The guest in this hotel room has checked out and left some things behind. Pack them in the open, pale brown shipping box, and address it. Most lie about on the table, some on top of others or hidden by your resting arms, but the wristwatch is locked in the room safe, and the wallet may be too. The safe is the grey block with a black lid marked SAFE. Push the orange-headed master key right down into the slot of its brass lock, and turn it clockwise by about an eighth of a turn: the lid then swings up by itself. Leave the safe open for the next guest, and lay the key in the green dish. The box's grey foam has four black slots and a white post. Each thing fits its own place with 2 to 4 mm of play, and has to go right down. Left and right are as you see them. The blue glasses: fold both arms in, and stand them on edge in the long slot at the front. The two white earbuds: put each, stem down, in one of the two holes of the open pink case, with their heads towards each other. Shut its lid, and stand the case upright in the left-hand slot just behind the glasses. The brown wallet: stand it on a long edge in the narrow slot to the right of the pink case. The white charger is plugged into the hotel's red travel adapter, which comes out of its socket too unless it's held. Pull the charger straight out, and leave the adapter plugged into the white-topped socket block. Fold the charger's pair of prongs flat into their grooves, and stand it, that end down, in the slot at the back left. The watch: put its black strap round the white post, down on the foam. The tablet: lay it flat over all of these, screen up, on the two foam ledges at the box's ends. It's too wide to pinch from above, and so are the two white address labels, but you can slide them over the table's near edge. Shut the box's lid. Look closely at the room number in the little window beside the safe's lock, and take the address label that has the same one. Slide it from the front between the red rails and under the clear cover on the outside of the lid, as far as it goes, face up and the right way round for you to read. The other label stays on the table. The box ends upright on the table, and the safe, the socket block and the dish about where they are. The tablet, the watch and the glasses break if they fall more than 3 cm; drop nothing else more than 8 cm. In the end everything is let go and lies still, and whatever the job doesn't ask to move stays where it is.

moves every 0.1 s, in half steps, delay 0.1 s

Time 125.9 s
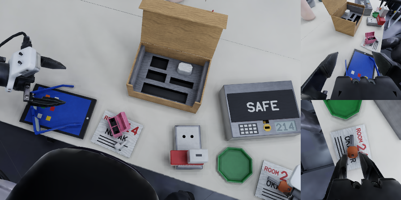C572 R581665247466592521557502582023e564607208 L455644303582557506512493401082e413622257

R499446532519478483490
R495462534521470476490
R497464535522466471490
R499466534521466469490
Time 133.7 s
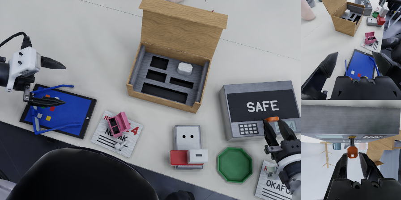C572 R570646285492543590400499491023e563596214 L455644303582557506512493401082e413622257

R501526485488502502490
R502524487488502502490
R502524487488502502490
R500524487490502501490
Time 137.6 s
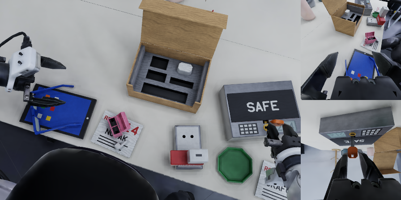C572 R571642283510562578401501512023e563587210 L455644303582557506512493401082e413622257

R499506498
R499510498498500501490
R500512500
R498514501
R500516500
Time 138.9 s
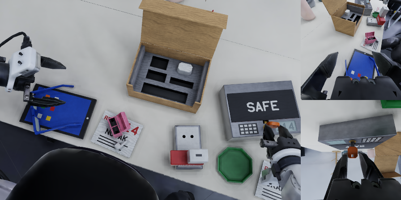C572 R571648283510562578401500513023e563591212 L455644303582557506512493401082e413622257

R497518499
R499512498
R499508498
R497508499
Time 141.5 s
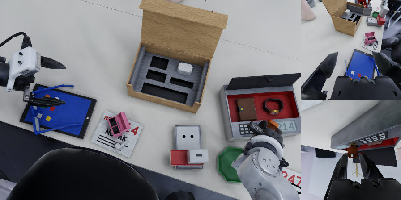C572 R571650283549564559422501563023e563597219 L455644303582557506512493401082e413622257

R495506498
R495506498
R493506498
R494506500
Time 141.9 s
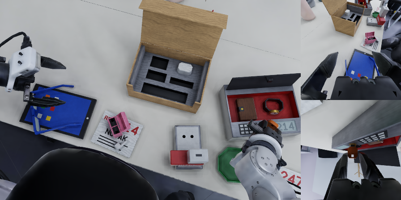C572 R571650283550564558424500566023e563596221 L455644303582557506512493401082e413622257

R494504500
R494504500
R496504499
R496504499
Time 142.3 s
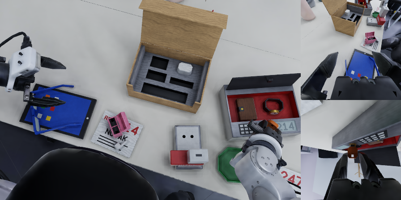C572 R571650283550565557425500566023e563596221 L455644303582557506512493401082e413622257

R496504499
R496504501
R498504501
R498504501
R498504501
R498504501
R498504501
R498504501
R498504501
R498504501
R500486500
R500472500
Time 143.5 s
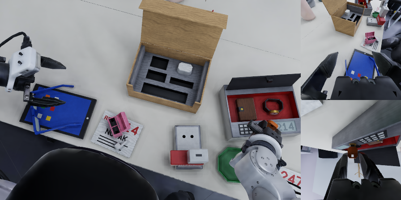C572 R571650283550565557424500566023e563595221 L455644303582557506512493401082e413622257

R500458500
R503450503
R504428505
R506406504
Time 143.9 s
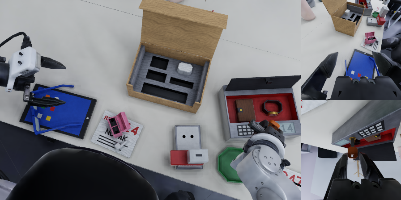C572 R570644282549567556424502565023e563592219 L455644303582557506512493401082e413622257

R508426506506502500490
R509458507506502500490
R509480507506502498490
R514478510509504497490
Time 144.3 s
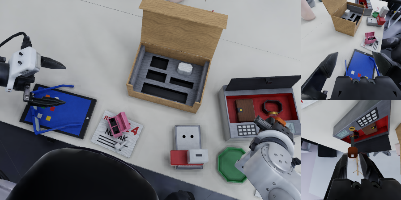C572 R569637281547569555423502563023e563588216 L455644303582557506512493401082e413622257

R517476511511506496490
R517476511511506496490
R513482508509506497490
R510488505505504496490
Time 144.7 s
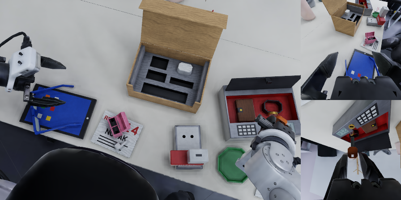C572 R569635282548567556423501564023e563588216 L455644303582557506512493401082e413622257

R508492504
R505496502
hold
hold
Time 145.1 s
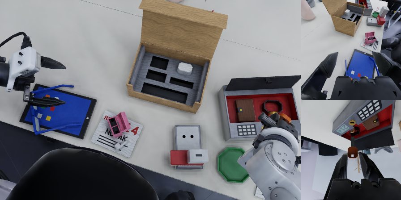C572 R570634283549566557424500565023e563588216 L455644303582557506512493401082e413622257

R499502498e500500500
R502504495498502501490e499498498
R507506491495506504490e499496498
R515510482493510505490e499494496
R524516472489516506490e498492494
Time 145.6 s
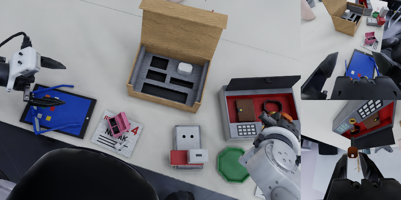C572 R571633282550566556425501566023e563587216 L455644303582557506512493401082e413622257

R530518464486520507490e497492492
R532520459484524510490e497492492
R536524451483526512490e499490490
R537526447484530514490e499490490
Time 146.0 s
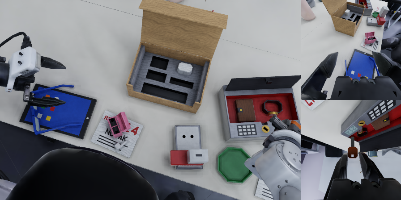C572 R576634278554570547432502574023e562586215 L455644303582557506512493401082e413622257

R537526443484534516490e498492488
R535530435483536519490e498492488
R531530432484538522490e497494486
R527532431486540526490e497494486
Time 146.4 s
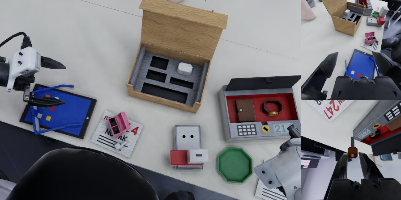C572 R583637270555577532447503585023e562585212 L455644303582557506512493401082e413622257

R519534432487542530490e497498486
R511534435490542531490e499500485
R502534438491542535490e499504485
R494534445494542538490e501508485
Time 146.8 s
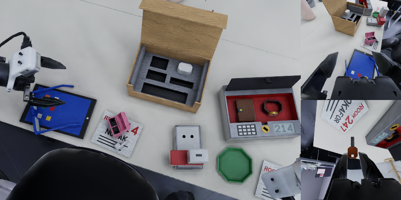C572 R587641259548587514468502595023e562584210 L455644303582557506512493401082e413622257

R484538448496540544490e501512485
R475538458499538545490e503518484
R466542463500538549490e505524485
R459546468499536551490e506530487
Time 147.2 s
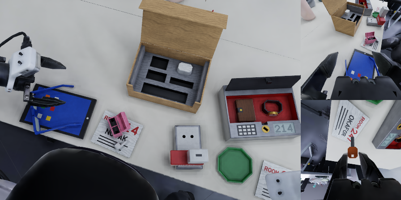C572 R585645253529595507490496599023e562585208 L455644303582557506512493401082e413622257

R452550466495534553490e509536488
R446558460489530555490e509540490
R439564458484526557490e508532499
R443546469486522551490e505516507
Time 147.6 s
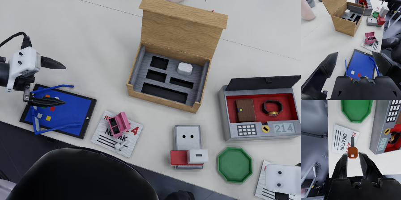C572 R578650253502599510510489599023e563591206 L455644303582557506512493401082e413622257

R444524498497520547490e505516509
R444518505499518545490e506514511
R449510511500514542490e505512513
R453506512499512539490e505510515
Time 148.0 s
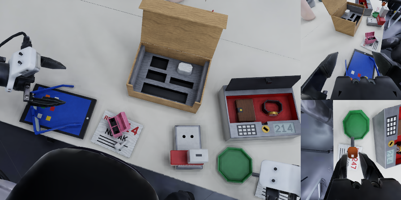C572 R569654254476596512522493597023e564594208 L455644303582557506512493401082e413622257

R458502513500510536490e503508516
R461500509499510532490e503506514
R465498510500508530490e502504512
R470496512500506525490e502504512
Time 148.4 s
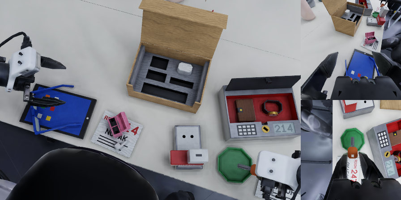C572 R561654259457589515528497596023e565596211 L455644303582557506512493401082e413622257

R476494510499506522490e502502512
R483494506497506516490e501500508
R488494502498506513490e499498504
R492496503499504509490e501498502
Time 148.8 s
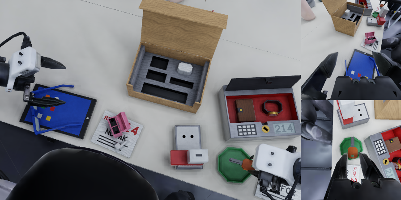C572 R558653261449585516529499596023e565597213 L455644303582557506512493401082e413622257

R496496501499504504490e500498500
hold
R501496497
R499496498
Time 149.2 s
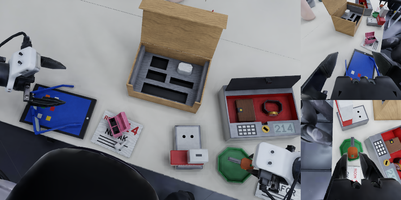C572 R557653261448584517530500595023e565597213 L455644303582557506512493401082e413622257

R501496497
R499496498
hold
hold
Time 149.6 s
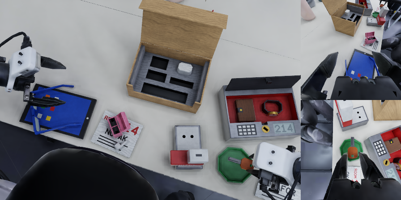C572 R557653261447583517531500595023e565597213 L455644303582557506512493401082e413622257

hold
hold
R502520499
R500536500
R502540499
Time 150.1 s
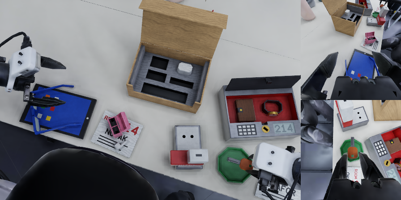C572 R556654261446583517531500595023e565598213 L455644303582557506512493401082e413622257

R502538495
R503534497
R503532497
R503526497
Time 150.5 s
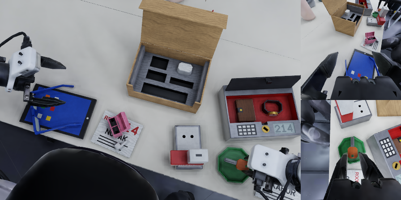C572 R557660261447583518531500595023e565601214 L455644303582557506512493401082e413622257

R501522496
R501522496
R499522496
R501524497
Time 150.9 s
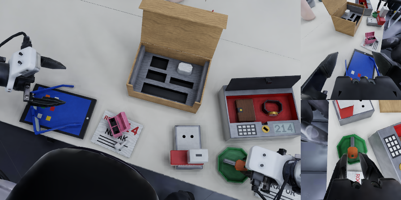C572 R557663261447583518531500595023e565604214 L455644303582557506512493401082e413622257

R501518496
R501512496
R499508496
R499506496
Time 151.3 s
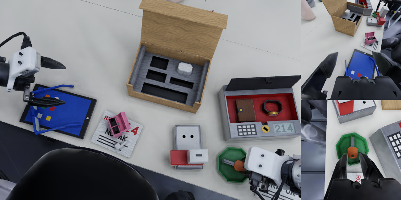C572 R557665261447583518531500595023e565605215 L455644303582557506512493401082e413622257

R499506496
R499506496
R499506498
hold
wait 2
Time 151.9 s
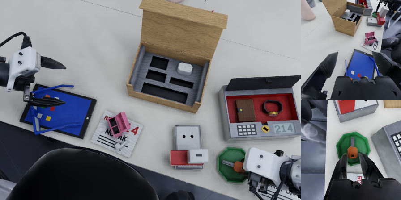C572 R557666260447583517531500595023e565605215 L455644303582557506512493401082e413622257

R500500500500500500514
R501500502500500500510
R500500500500500500508
hold
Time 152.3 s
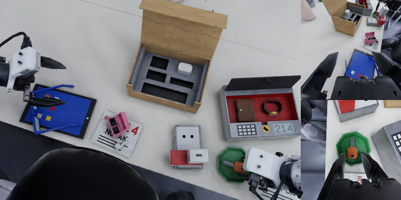C572 R557666260447583517531500595033e565605215 L455644303582557506512493401082e413622257

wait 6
R501484502
R501468502
R497456503
R493454505
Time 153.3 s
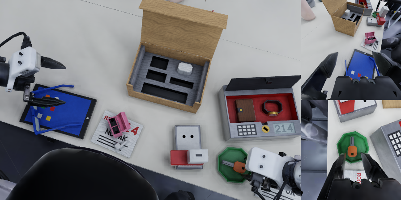C572 R558663260448584517531500595033e565603214 L455644303582557506512493401082e413622257

R499462509504516505500
R505468513504532505500
R508472516506542506500
R508474518505544507500
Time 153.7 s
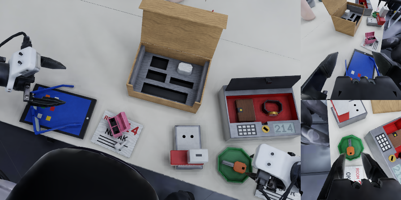C572 R559656261451583525545499590033e565597212 L455644303582557506512493401082e413622257

R510478522505546507507
R511478526505546507507
R514482527504546505506
R517484530504546505500
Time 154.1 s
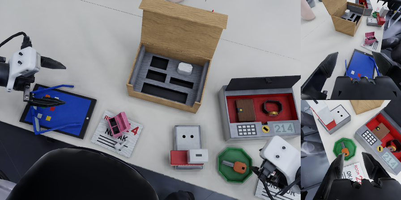C572 R561653264457582538564499577039e564592210 L455644303582557506512493401082e413622257

R520488533504546505505
R522490539504546505500
R525490546504546505500
R526494550504546505500
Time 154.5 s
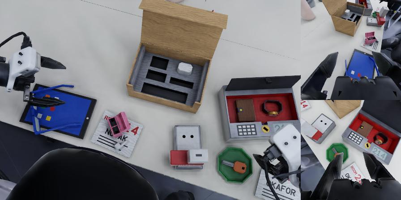C572 R565651271469580552585498553044e564592211 L455644303582557506512493401082e413622257

R527498554504546505505
R532500556503546503505
R536502562503546503505
R539504563501548504500
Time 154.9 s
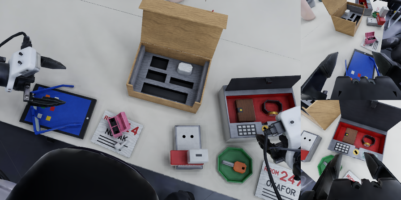C572 R568651280480578559595499533049e565596214 L455644303582557506512493401082e413622257

R529504541501532502500
R526504533501528502500
R525502536503526501500
R520500544503524503500
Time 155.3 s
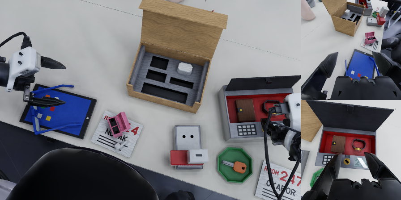C572 R573653289493577563599500511051e566602221 L455644303582557506512493401082e413622257

R520500533503520501500
R515506524503516501505
R510510518503512501505
R505508520503508501500
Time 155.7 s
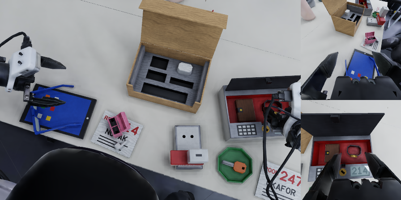C572 R575654292499577563600500501054e565605225 L455644303582557506512493401082e413622257

R505506520503506501500
R504506518502506499500
R505508515502506499500
R505506515502506499500
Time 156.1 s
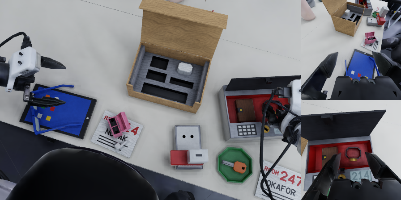C572 R576656295501577564600502496055e565607227 L455644303582557506512493401082e413622257

R503502514
R501498510
R498496507
R496494508
